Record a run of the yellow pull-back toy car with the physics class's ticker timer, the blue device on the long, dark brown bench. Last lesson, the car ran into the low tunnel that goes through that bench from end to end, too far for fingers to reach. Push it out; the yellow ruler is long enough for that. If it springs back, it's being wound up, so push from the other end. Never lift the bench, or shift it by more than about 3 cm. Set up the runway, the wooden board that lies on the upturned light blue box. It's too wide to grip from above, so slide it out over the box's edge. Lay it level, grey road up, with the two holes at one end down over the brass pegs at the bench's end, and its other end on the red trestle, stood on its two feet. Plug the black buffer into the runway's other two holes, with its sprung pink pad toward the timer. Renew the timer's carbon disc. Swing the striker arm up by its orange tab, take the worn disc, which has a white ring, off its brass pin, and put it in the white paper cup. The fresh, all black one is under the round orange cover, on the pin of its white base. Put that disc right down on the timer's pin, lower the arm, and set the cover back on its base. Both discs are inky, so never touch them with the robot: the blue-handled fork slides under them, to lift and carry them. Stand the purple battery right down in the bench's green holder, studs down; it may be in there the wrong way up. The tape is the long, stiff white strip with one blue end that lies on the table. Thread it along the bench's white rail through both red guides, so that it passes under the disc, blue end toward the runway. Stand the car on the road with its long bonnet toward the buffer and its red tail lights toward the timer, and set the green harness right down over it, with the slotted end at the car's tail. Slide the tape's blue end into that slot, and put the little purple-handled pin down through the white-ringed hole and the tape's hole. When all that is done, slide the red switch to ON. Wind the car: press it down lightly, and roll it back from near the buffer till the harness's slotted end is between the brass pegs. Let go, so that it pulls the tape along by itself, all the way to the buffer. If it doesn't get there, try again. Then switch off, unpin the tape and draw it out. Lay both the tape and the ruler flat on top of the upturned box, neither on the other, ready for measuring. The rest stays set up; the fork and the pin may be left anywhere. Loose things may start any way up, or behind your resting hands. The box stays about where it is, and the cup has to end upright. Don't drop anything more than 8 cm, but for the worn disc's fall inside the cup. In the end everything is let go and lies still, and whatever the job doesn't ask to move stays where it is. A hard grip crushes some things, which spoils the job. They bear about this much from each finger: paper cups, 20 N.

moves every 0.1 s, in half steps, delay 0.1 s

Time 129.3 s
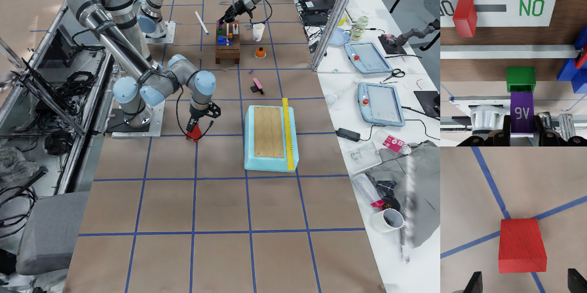C561 R467722403476597509464500407088 L500711587421561502497500400026

L498526500
L500526498
L500526498
L500524498
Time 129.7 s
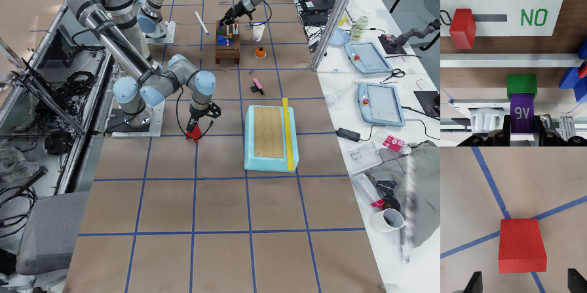C561 R467722403476597509464500407088 L500714587421561502497500400026

L500522500
L500518500
L498514500
L498510500
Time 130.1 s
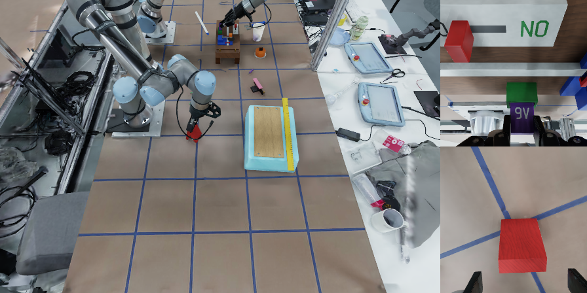C561 R467722403476597509464500407088 L500716587421561502497500400026

L498506500
L500504500
hold
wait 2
L500500500500500498514
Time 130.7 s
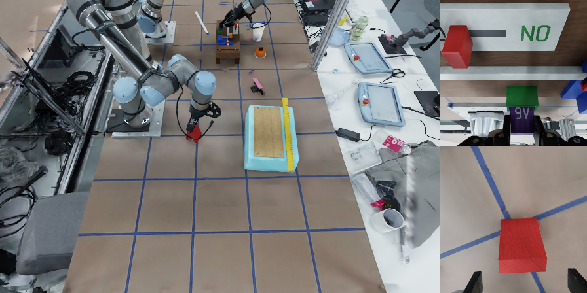C561 R467722403476597509464500407088 L500717587421561502497500400026

L500500500500500498513
L500500500500500498513
L500500500500500500513
L504494500500500500507
